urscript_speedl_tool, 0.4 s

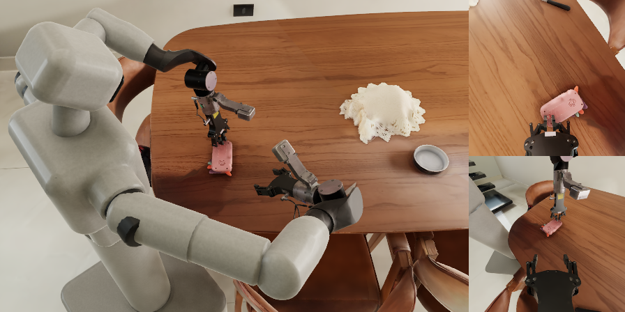R 92 1006 652, -56 57 60, 73 -1 68, 69. L -45 1114 886, 24 96 -13, -47 -1 -88, 13. Camera 1162, 0 81 59, 100 0 0

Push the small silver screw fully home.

speedl(in_tool([0.000, 0.000, 0.000, 0.00, 0.00, 0.00]), a=5) # right
rq_move(0) # right
speedl(in_tool([0.009, -0.003, 0.007, 0.03, -0.61, -0.20]), a=5) # left
rq_move(214) # left
